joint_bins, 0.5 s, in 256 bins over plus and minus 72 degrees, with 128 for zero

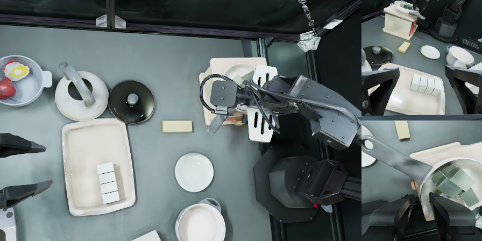R joints -39 -24 39 -8 70 -26, 166 -303 144, 14 -3 -99, 98 -15 14, 23. L joints 6 -27 67 -8 -23 -11, 50 120 177, 14 -94 -30, -93 -23 28, 62. Camera 1 -1 774, 21 -22 -95, -5 -97 22

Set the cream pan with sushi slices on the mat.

128 128 129 128 127 128 90 128 128 128 128 128 128 255
